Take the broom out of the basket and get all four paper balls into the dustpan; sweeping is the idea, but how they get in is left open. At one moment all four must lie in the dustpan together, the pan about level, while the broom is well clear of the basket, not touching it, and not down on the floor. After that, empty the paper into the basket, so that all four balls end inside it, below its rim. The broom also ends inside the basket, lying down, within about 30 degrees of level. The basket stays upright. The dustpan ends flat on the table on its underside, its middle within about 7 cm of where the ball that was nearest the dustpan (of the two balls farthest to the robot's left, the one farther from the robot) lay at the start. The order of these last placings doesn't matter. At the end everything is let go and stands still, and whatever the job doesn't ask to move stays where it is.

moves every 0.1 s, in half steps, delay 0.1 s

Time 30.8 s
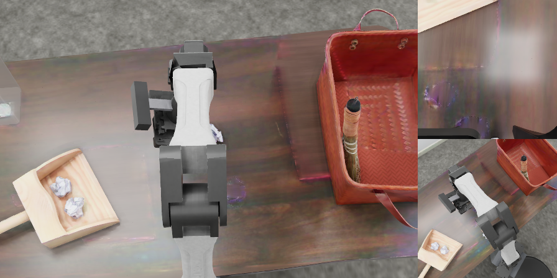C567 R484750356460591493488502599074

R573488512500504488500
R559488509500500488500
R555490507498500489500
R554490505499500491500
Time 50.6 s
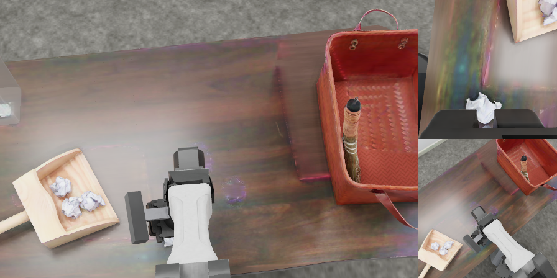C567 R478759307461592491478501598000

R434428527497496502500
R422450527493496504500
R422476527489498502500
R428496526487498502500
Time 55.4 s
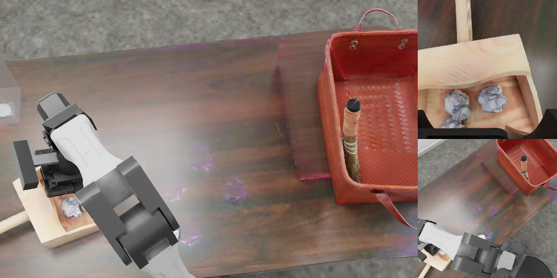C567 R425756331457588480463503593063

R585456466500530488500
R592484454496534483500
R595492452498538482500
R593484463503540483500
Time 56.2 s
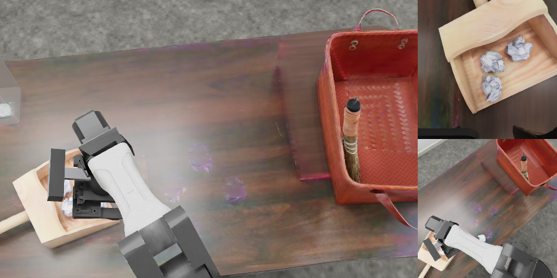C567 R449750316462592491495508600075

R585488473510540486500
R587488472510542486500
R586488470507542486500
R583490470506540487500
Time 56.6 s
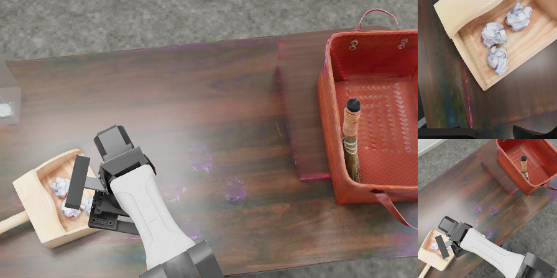C567 R460749310466594499514506599075

R564492477504530488500
R558494476501524487500
R555494474500522488500
R557494470500522488500
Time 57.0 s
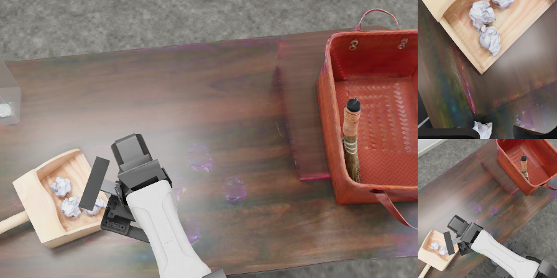C567 R466749308468595505527504596075

R554494469500520488500
R546494472498516489500
R542496473498514489500
R538496475498514489500
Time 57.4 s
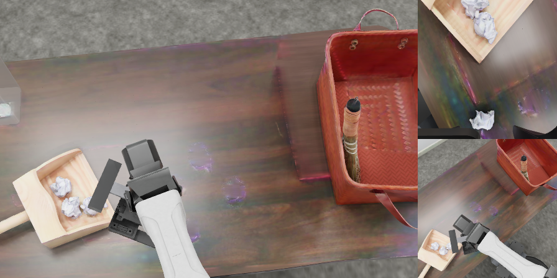C567 R470749306471595508533502594075

R538496475498512489500
R540496476498514489500
R538496478496512491500
R533496478497510492500
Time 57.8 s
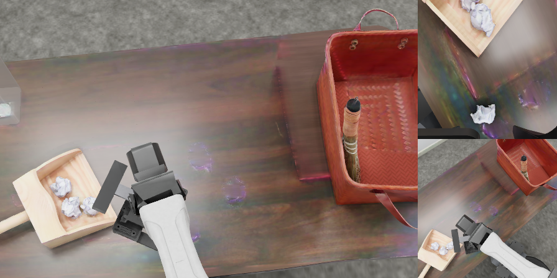C567 R473749305473596509537502593075

R527496480497508492500
R524496482498506494500
R522494483498504494500
R521494484498504494500
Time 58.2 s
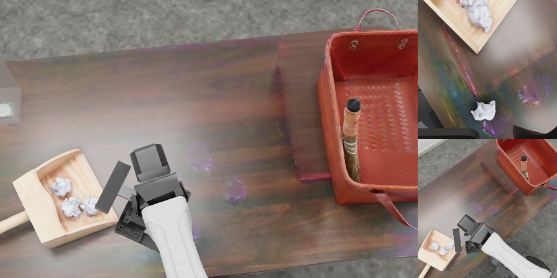C567 R474749304473596509538502592075

R521494484498504494500
R517496486498504494500
R513500491497502495500
R508502495
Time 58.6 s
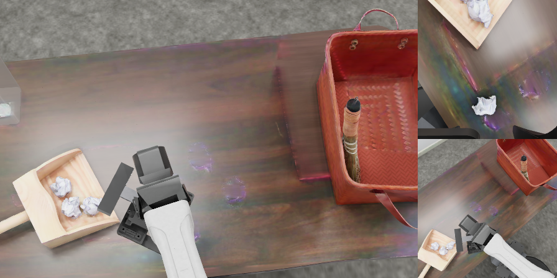C567 R476748303475596509540501592075

R503500498
hold
hold
hold
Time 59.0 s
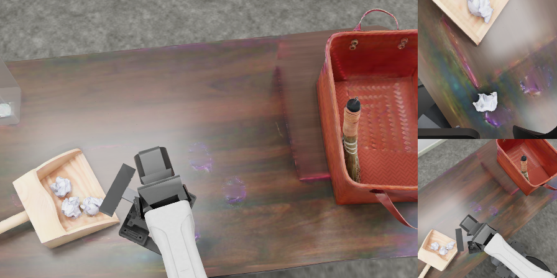C567 R477748302476597508541502591075

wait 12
R493518504503512501495
R490534507503524501495
R487552509501536502500
R484556513503542501500
R480558520506546501500
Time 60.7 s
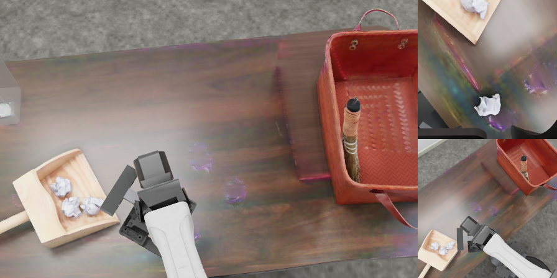C567 R476753301478597508549504587069

R478558524508550502500
R481546526510542501500
R484534527511536502500
R486520526511526502500
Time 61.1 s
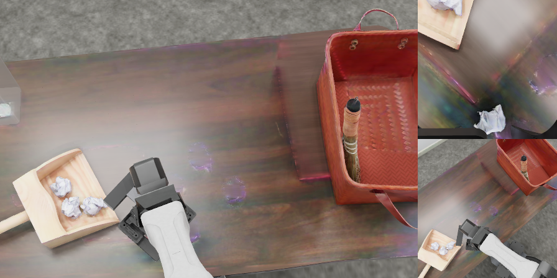C567 R475762301481598511565504576069

R490514521511518502500
R493508514507510500495
R497506509504506499495
R497504509504504499495
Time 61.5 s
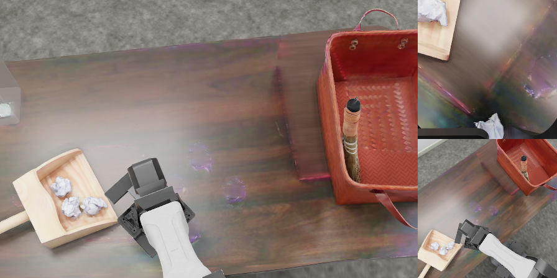C567 R473764303481597515571502571060

R498504508503504501495
R497504507503504501495
R499504506503502501495
R499502503503502501495
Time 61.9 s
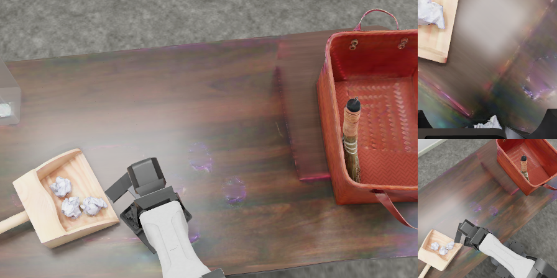C567 R473764303481597517572502570057

R500502500502500499495
R500502500500500500495
R500500500500500500495
R500500500500500500495
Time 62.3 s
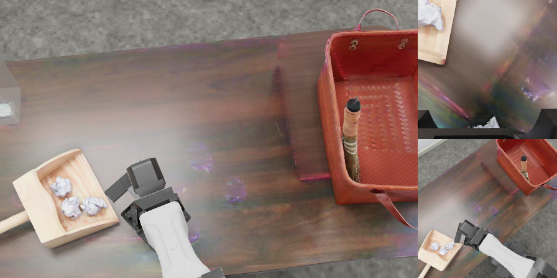C567 R473764304482597518572501569039

R501500497500500500495
R501500497500500500495
R502500499500500500495
R500500500500500500495
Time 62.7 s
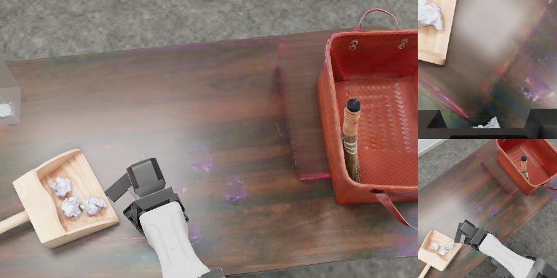C567 R473764304482597518572501569037

R500498500500500500495
R500498500500500500495
R500498500500500500495
R500498500500500500495
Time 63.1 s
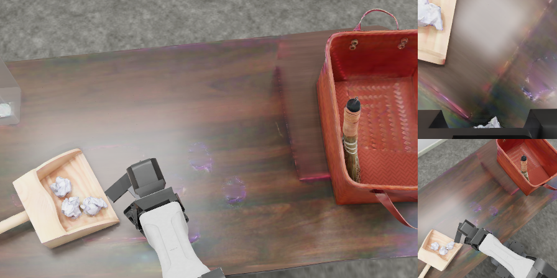C567 R473764304482597518572501569034

R496468501500500500508
R492438503
R478408514501486502500
R464388526505472504500
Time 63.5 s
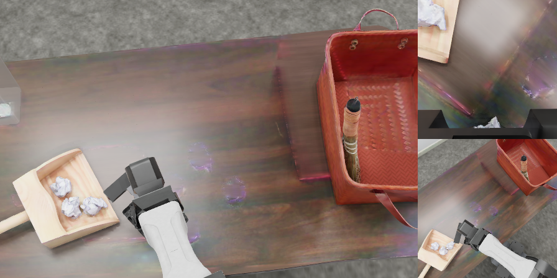C567 R472761304482597517572501570034

R474418515502474503500
R489456495496482501500
R503486479492488498500
R501490480493490500500
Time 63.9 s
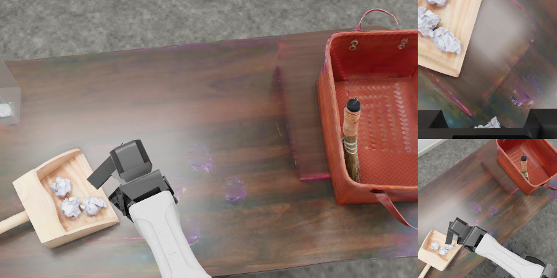C567 R469750309479596520566499575034

R500488488496492501500
R497488492497492502500
R495488496498494504500
R493488500501496504500
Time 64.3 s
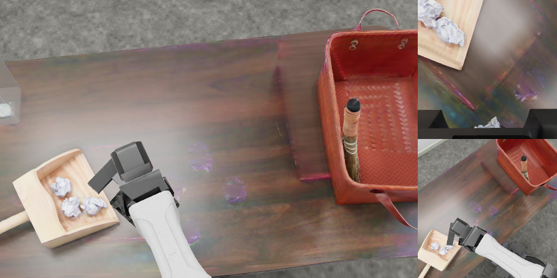C567 R469750306480597516564501577034

R493490504
R495494503
R498498504
hold
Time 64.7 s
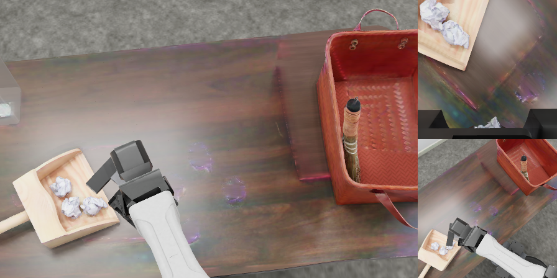C567 R469749306478596516563501577034

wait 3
R493502504500496500500
R488500508501492502500
R472502519501480504500
R458504527501470504500
R443506537500458507500
